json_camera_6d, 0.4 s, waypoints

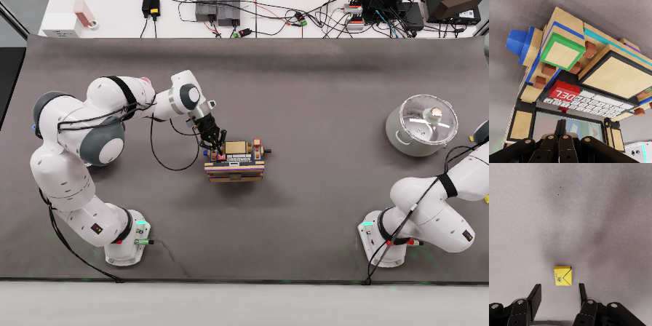R 1089 -130 1273, -50 32 81, 6 94 -33, 47. L -102 -43 1192, 38 81 44, 85 -50 18, 0. Camera 1214, -1 -34 -94
{"right": {"position": [1.089, -0.130, 1.273], "rotation": [0.864, 0.118, 0.490, 0.060, 0.942, -0.331], "gripper": 0.047}, "left": {"position": [-0.102, -0.043, 1.192], "rotation": [-0.364, -0.305, 0.880, 0.848, -0.499, 0.178], "gripper": 0.000}}

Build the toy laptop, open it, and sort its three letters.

{"right": {"position": [1.075, -0.114, 1.301], "rotation": [0.859, 0.140, 0.492, 0.045, 0.937, -0.346], "gripper": 0.046}, "left": {"position": [-0.102, -0.043, 1.192], "rotation": [-0.364, -0.305, 0.880, 0.848, -0.499, 0.178], "gripper": 0.000}}
